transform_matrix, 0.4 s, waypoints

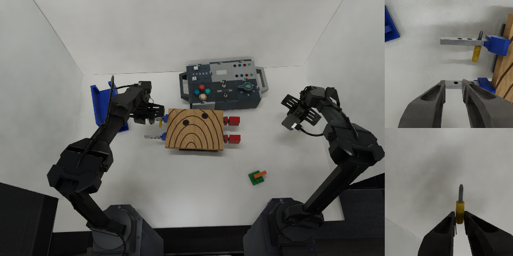R 394 -394 99, -1 0 -100, 70 72 0, 9. L 378 196 155, 0 0 -100, -8 -100 0, 18. Camera -20 32 1017, 39 -1 -92, -4 -100 -1
right matrix: -0.718 0.696 -0.008 0.394 0.696 0.718 0.003 -0.394 0.007 -0.003 -1.000 0.099; gripper: 0.009
left matrix: 0.996 -0.084 -0.004 0.378 -0.084 -0.996 0.001 0.196 -0.004 0.000 -1.000 0.155; gripper: 0.018

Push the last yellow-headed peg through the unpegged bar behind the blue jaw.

right matrix: -0.378 0.926 0.003 0.379 0.926 0.378 0.007 -0.325 0.005 0.006 -1.000 0.169; gripper: 0.000
left matrix: 0.997 -0.079 0.002 0.345 -0.079 -0.997 0.000 0.312 0.002 0.000 -1.000 0.198
